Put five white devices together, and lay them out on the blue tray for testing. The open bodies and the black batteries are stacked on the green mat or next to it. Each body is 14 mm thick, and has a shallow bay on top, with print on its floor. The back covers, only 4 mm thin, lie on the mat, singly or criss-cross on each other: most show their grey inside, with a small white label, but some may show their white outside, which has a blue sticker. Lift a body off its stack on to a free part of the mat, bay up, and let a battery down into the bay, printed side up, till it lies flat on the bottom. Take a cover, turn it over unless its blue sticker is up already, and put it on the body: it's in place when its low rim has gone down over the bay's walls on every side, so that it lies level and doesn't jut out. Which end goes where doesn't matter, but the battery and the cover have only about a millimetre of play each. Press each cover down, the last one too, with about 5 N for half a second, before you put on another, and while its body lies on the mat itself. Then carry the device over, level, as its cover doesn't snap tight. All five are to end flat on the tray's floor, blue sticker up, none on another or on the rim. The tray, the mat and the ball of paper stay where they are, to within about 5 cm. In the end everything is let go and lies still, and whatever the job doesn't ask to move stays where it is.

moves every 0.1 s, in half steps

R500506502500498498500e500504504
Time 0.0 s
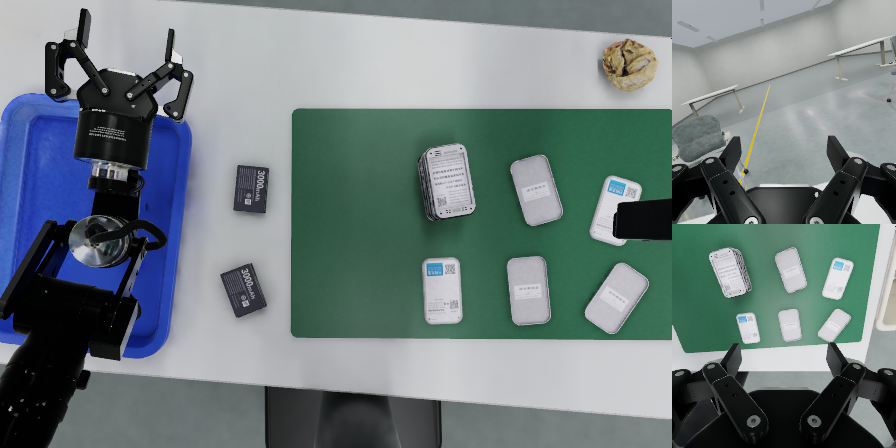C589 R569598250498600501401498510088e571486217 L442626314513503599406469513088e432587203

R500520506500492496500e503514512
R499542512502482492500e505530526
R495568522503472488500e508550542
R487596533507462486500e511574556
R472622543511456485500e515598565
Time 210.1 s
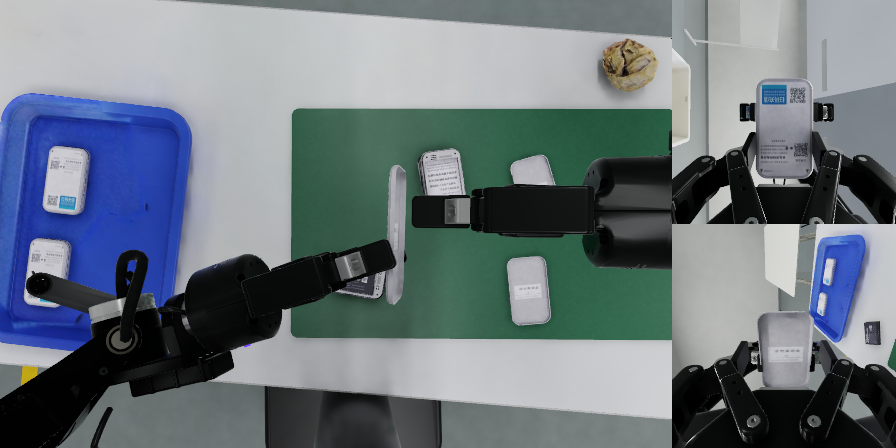C589 R513585254404527504473404502075e609548209 L512585247592474530527596502060e410581190

L480566463526536535500
L492572456530542539500
L500576454532544541500
L504578454534544543500
L504580454536544544500
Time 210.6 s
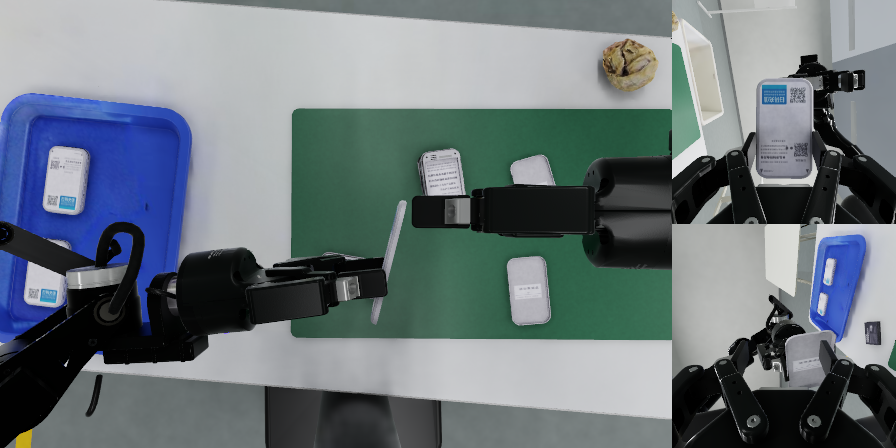C589 R513585254404526504474404502075e609548209 L511595241599489508510599513060e408577197

L504580456538544544500e499458574
L502582458540544544500e504454578
L500582460542544544500
L498584462544542542500
L496584466546542542500
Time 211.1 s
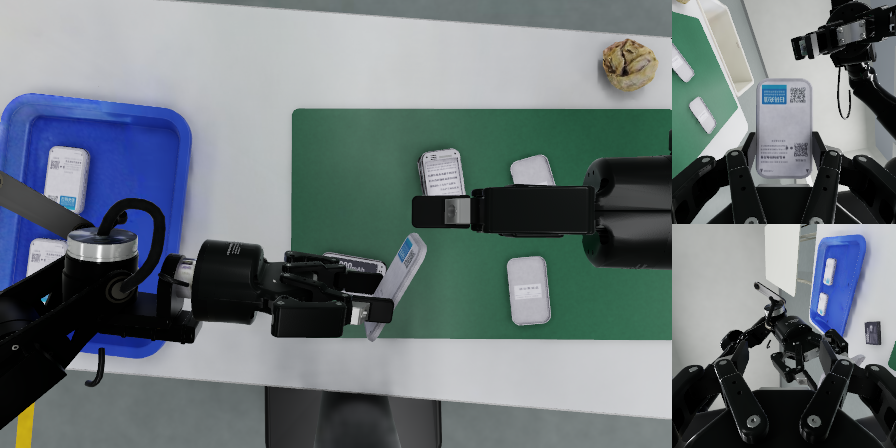C589 R513585254404526504474404502075e609548209 L512606234599510486495595531060e409572207

L495584468546542542500e517452573
L495584472548542540500e521450573
L493582474548542540500
L489584478550540540500
L487584481552540540500
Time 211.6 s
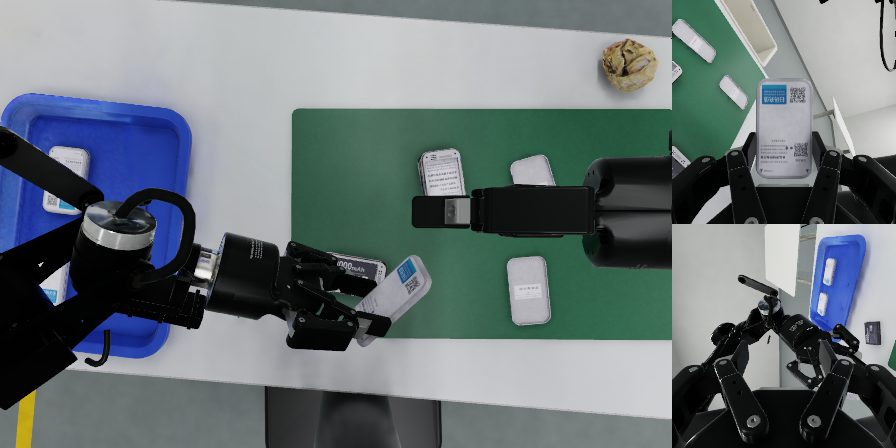C589 R513585253404527504474404501075e609548209 L511617229590533472486584553060e411566216

L485584485552540538500e531456559
L485582489554540536500e535456558
L484582493554540536500
L482582497554540536500
L482580501554540534500
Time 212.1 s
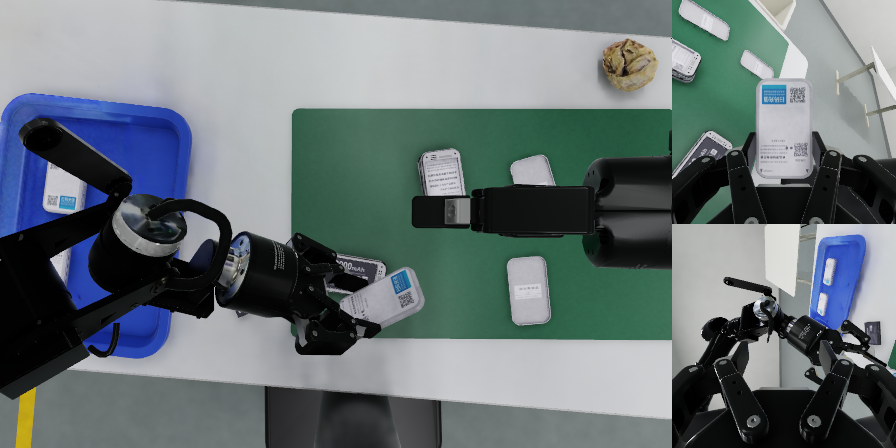C589 R513585253404527504474404501075e609548209 L509628227578553467484568572060e415561223

L482580503556540534500
L480578507556540534500e548468544
L480578511555542532500e550470542
L481578515555542532500
L481578517557542529500
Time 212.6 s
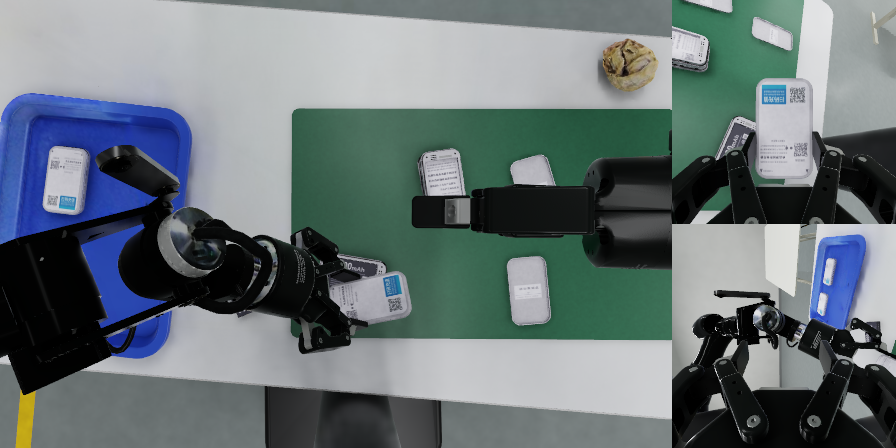C589 R513585253404527504474404501075e609548209 L506640227559575470491543590060e422557229

L481580521557540529500
L481580525557540529500
L481584527557540529500e563498523
L483582529553540528500e565504521
L487568527545534522500
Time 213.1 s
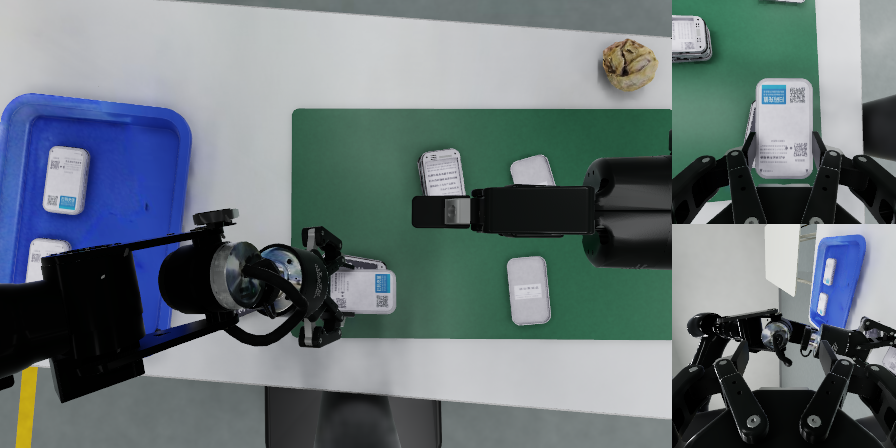C589 R513585253404527504474404501075e609548209 L503652229543588482505518598059e429557232

L489562525537526516500
L493556520529520513500
L497550516522516509500
L499544512518514507500
L500540508514510505500
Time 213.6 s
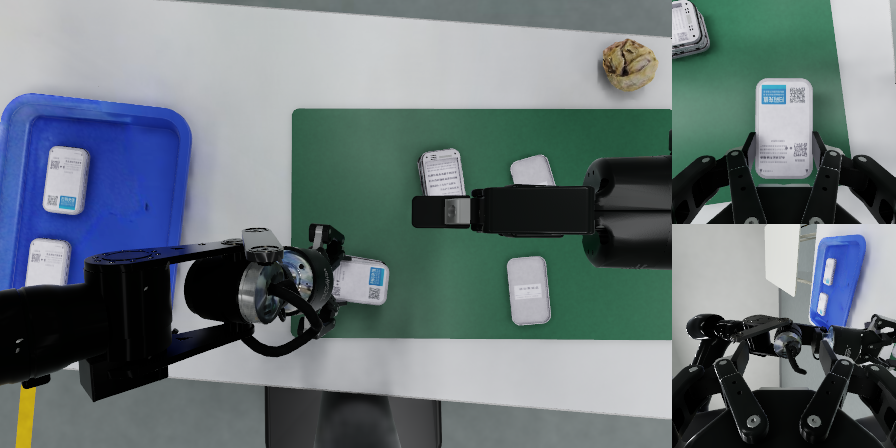C589 R513585253404527504474404501075e609548209 L501660232536593490514505599059e434559232

L500534508512508503500
L500530506510508504500
L502528506508506504500
L502526504508506504500
L502522504506504502500
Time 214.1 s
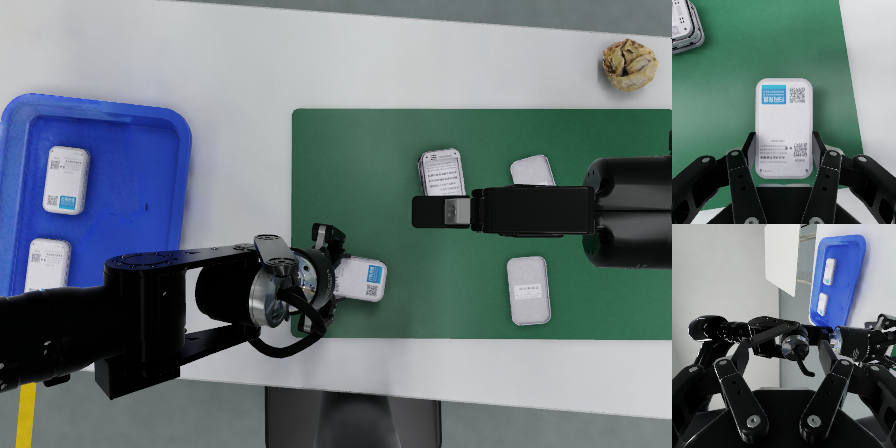C589 R513585253404527504474404501075e609548209 L501664233533594493517501599059e437561232

L502516502504504500500
L502510502
L504506500
L504504500
L504502500
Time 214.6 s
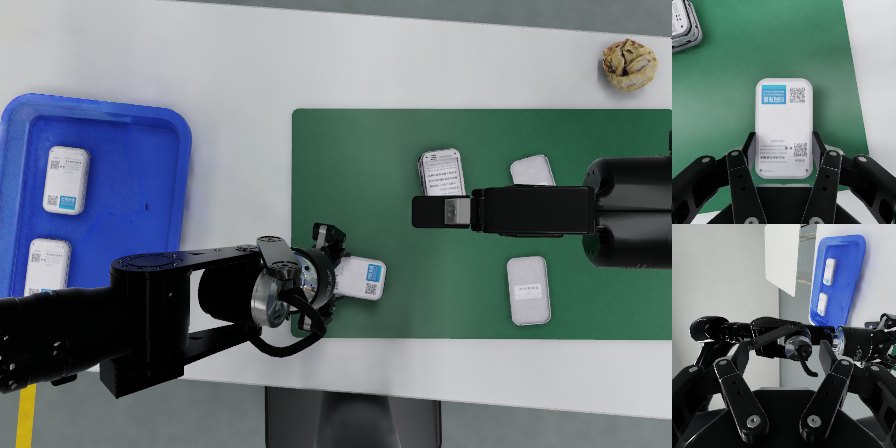C589 R513585254404527504474404501075e609548209 L501666233533594494518500598059e438562232

hold
hold
hold
R498514502500500496500e496504502
R496550504501502486500e490508508
R494604510503504470500e479516517
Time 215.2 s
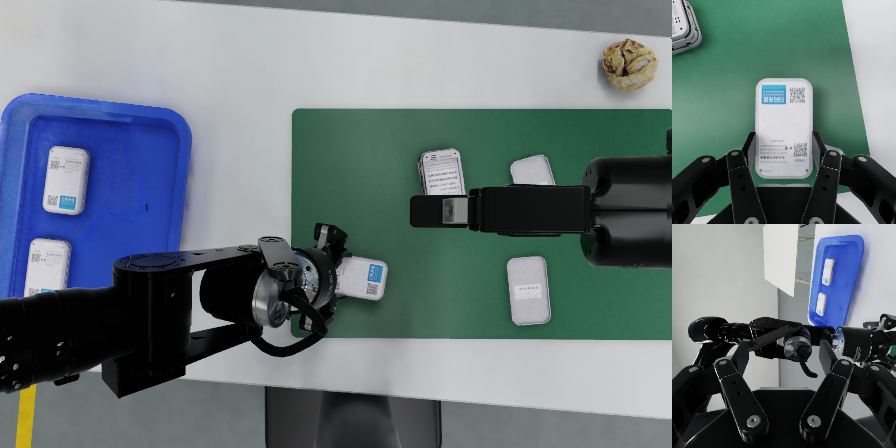C589 R513585254404527504473404501075e609548209 L501666233533594494519500598059e438562232

R497670514506506450500e467524526
R507730518509508428500e453530534
R523776519514508409500e440536541
R525728515513506423500e450530534
R547742518518506413500e440532537
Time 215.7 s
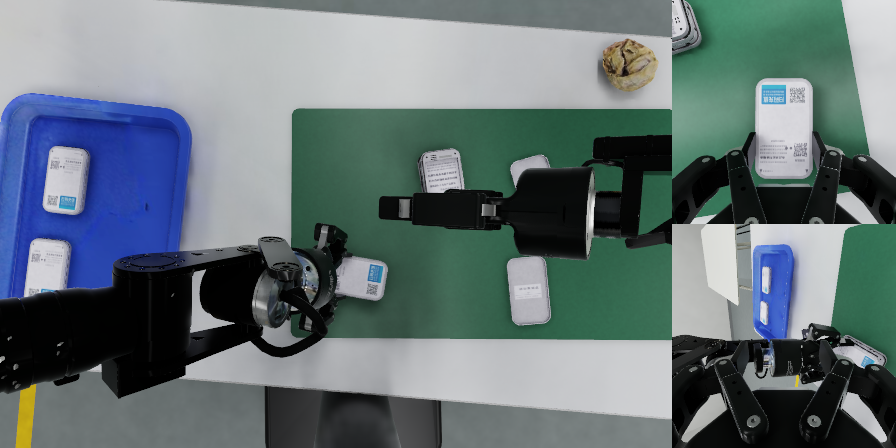C589 R513616256418557509443418499075e602552214 L501666233533594494519500598059e438562232

R569746523524506403500e432534537
R563698521522504419500e441528531
R581698528528504411500e433530533
R596680540536504406500e425530533
R608666551544504402500e417532534
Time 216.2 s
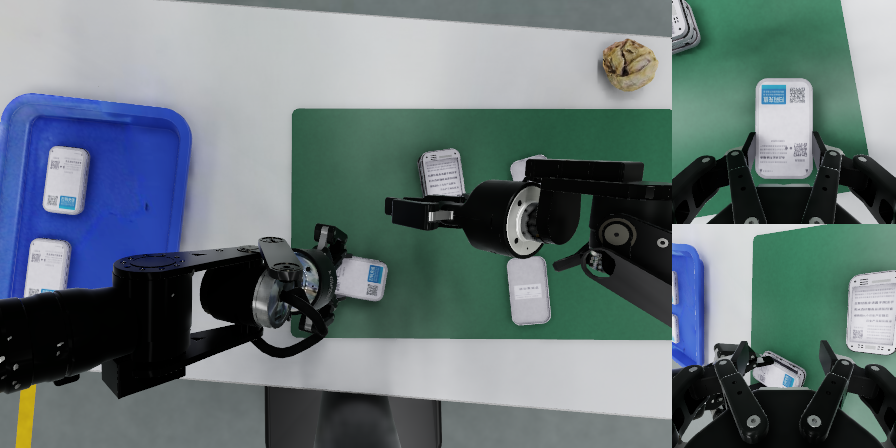C589 R522646259449584519414449493075e594557219 L501666233533594494519500598059e438562232

R613638561548504402500e415530530
R605604567550502412500e419526526
R589570564547502426500e427522521
R569542555538500444500e443516517
R546522540528500461500e460510510
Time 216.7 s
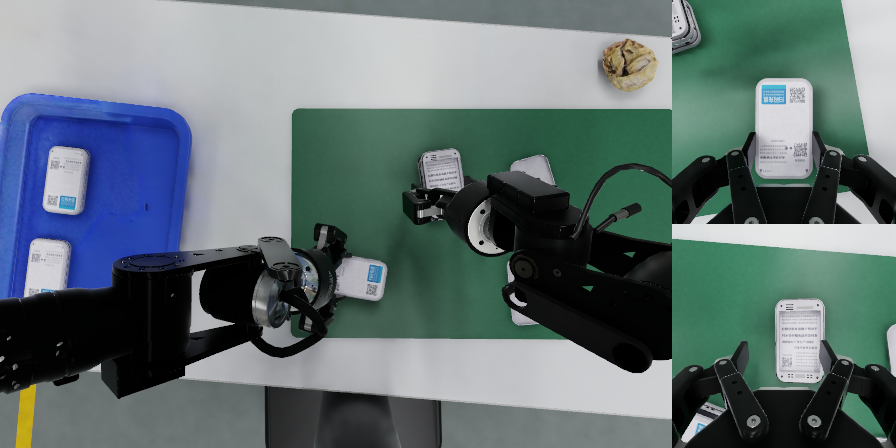C589 R536662267484591538401488488075e584560222 L501666233533594494519500598059e438562232

R529510527519500475500
R519506517513500485500
R511502512508500490500
R506502508506500494500
R504502504
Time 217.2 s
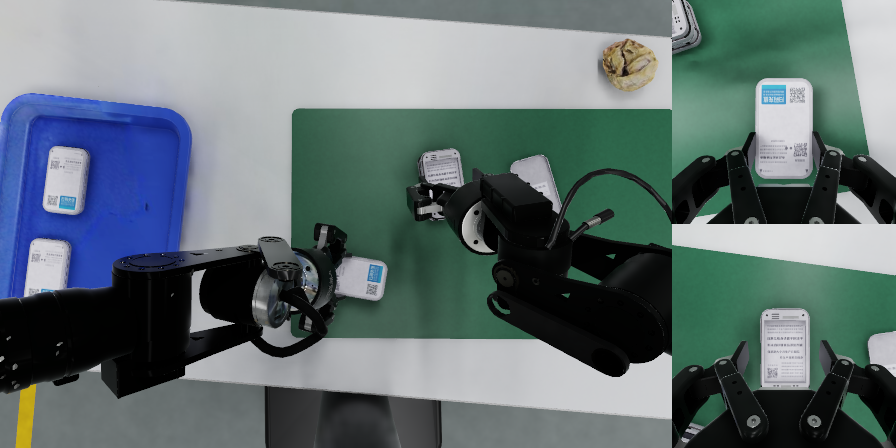C589 R538663269492590543401497488075e581561223 L501666233533594494519500598059e438562232

hold
hold
hold
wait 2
R500512498 L502510498
R500524498 L502518498
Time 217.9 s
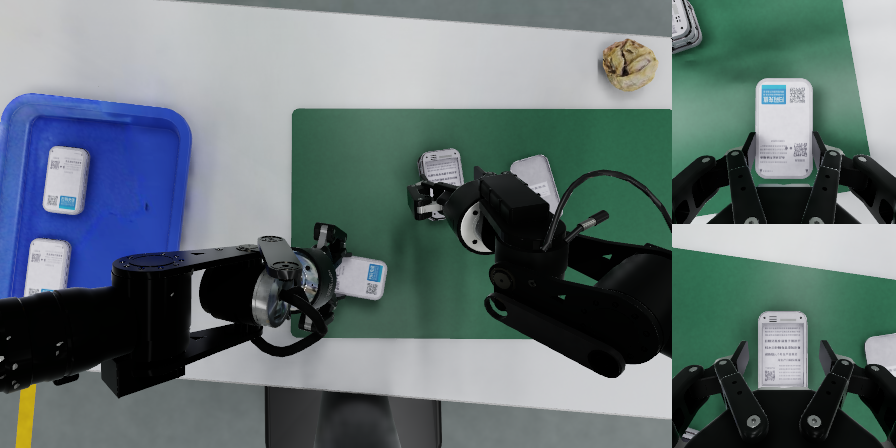C589 R539663270493589545401499488075e580561223 L501666234533594494518499598059e438562232

R498536498 L504528498
R498536494 L506528494
R498538494 L504522492
R500538494 L502516492
R500530494 L502514490
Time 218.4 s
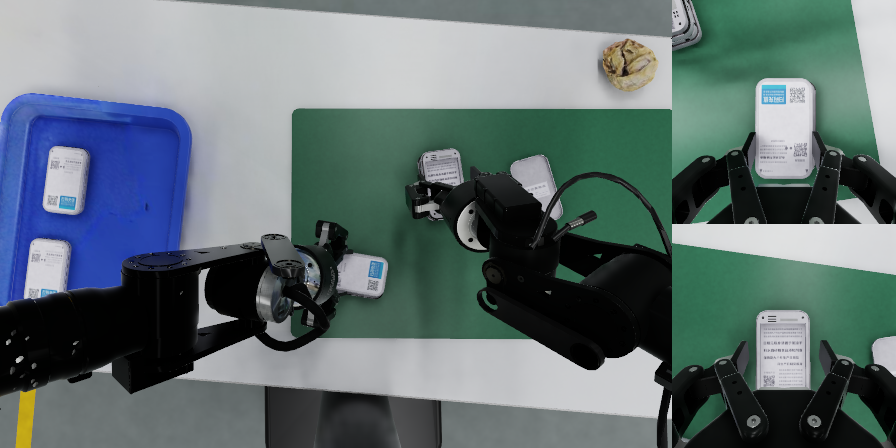C589 R539667270493589545401498488075e578564222 L502668234534594495518499598059e439564231

R500524494 L500514490
R500516494 L500512490e498516490
R500512494 L500510492e498514490
R500508494 L500506492
R500506494 L500504494
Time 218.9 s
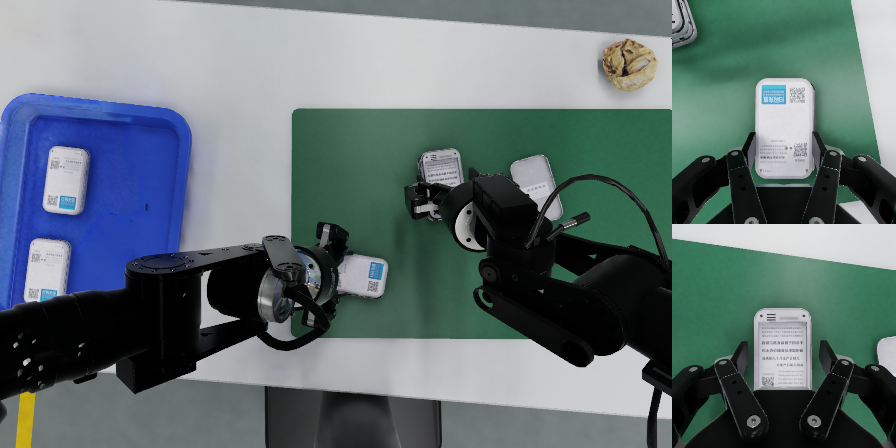C589 R539669270493589545401498488075e577565221 L502670234534594494519499598059e439565230

R500504494 L500504494
R500504496 L498504496
R500502498498500500475 L498504496500500502514
R500500498498500500475 L498502496500500502512
R500500500500500500483 L498502496500500502509
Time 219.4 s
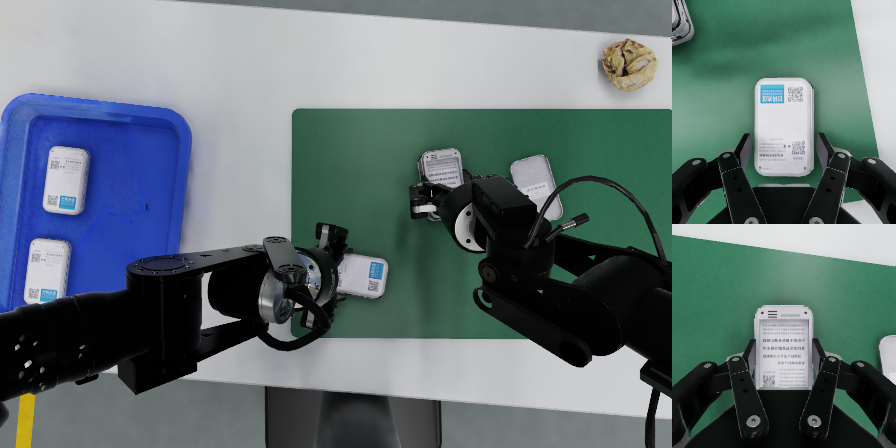C589 R539670270493589544401498488059e577565221 L502670233533594494519499598070e439566230

R500498500500500500492
R500498500500500500492
R500498500500500500491
hold
R500496500 L512506497
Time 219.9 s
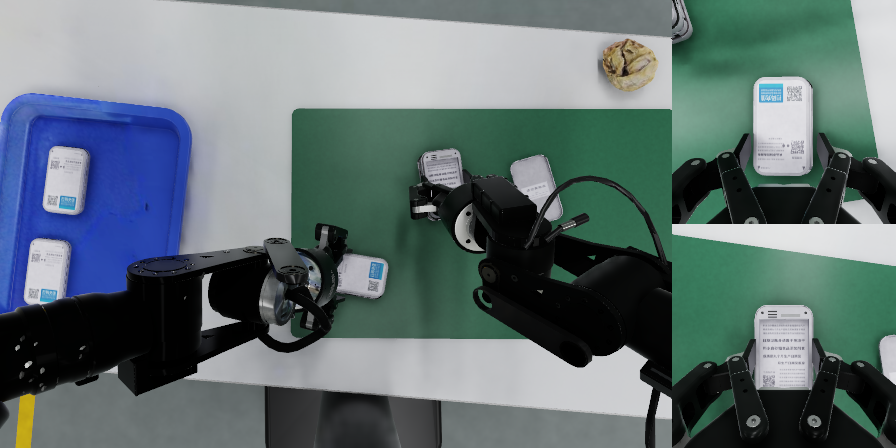C589 R538670269493589544401498487059e577565221 L502670233533594494519499598070e439566229

R500494500 L520514497
R500492502 L524520497
R500484504e503482512 L518518497
R500476506e505476514 L514514495
R502472508 L508510496
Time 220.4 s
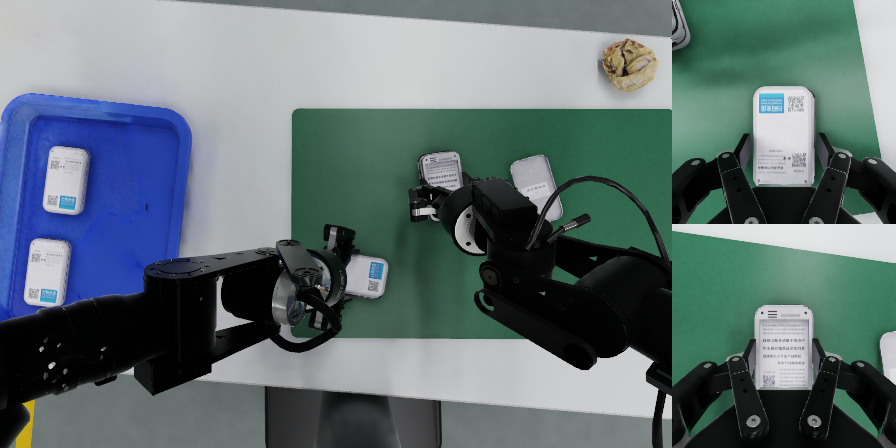C589 R538669268492590543401498487059e577564222 L504672233533594495519499598070e442567229

R502476508 L504506498
R502482508 L502504498e498510492
R502488508 Le496510492
R502492508
R502494508 L498502502500498500484
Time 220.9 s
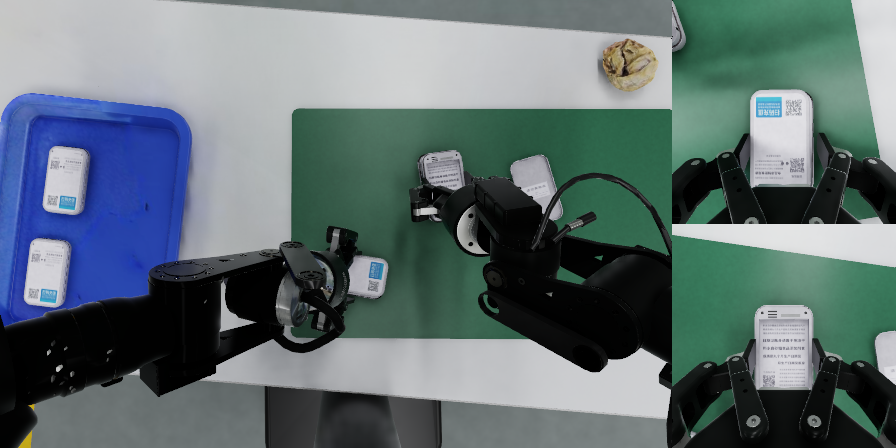C589 R538667268492590543401498487059e578562223 L505673232533594494519499598068e442569228

R502494510 L496500502500498500484
R502496508 L496500504500498500489
R502498508 L496500502500500500495
R500498504 L496500502500500500495
L498500502500500500495
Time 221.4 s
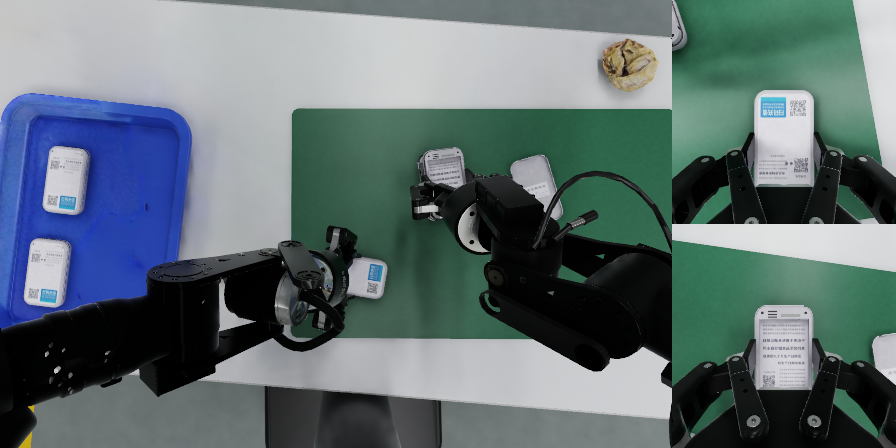C589 R538666269492589544401498487059e578562223 L505673232533594494518499598060e442569227

L498500500500500500514
L498500500500500500507
hold
hold
hold
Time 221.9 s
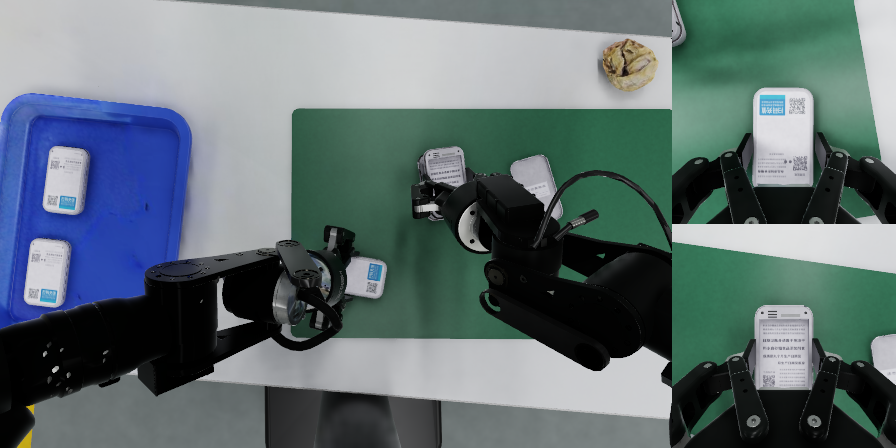C589 R539666270493589544401498488059e578562223 L504673232533594494518500598067e441569228

L504498500
L504498502
L504496500
L504494500
L506490500
L506486502
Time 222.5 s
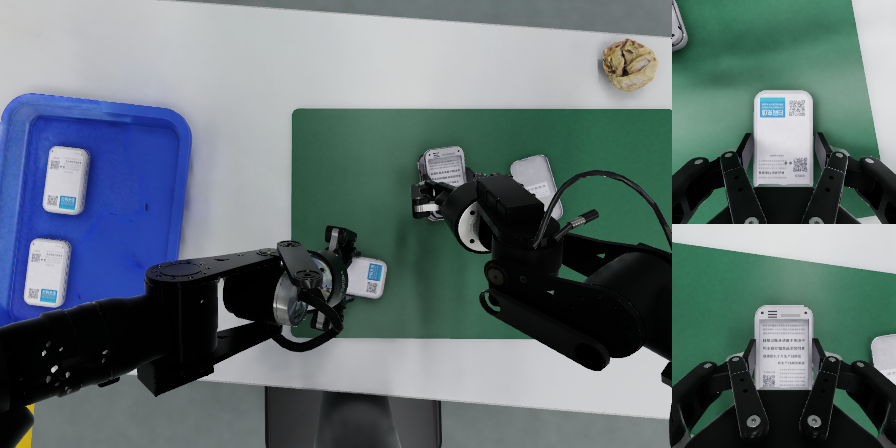C589 R539666270493589544401498488059e578562223 L505672232533594494519499598067e441569228

L508484502
L508482504
L508482504
Re494492506 L506484506
Re492492508 L506486506
